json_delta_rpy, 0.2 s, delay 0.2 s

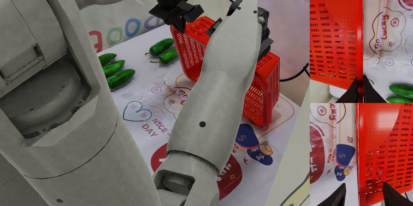R 584 -85 261, 39 17 -90, 92 0 40, 48. L 581 140 260, 33 -17 -93, -94 0 -33, 6. Base. Head 0 61. Camera -76 -506 870, 47 54 -70, 75 -66 0

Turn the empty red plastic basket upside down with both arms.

{"right": {"position": {"x": 0.1, "y": -0.1, "z": -2.0}, "rotation": {"roll": 0.1, "pitch": 0.4, "yaw": 0.0}, "grip": 0.30}, "left": {"grip": 0.00}}
